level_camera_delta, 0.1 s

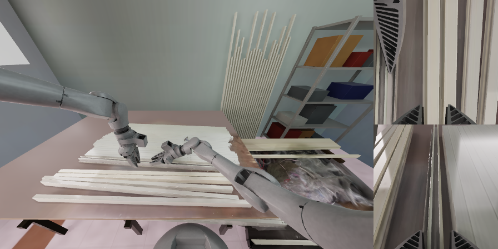R -237 598 471, -87 50 6, 7 0 100, 27. L -290 517 388, 1 100 0, -2 0 -100, 22. Base. Camera 652, 0 54 84, 100 0 0

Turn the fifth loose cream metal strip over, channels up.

R505488500500500500509 L499505500500500500501 B500500500
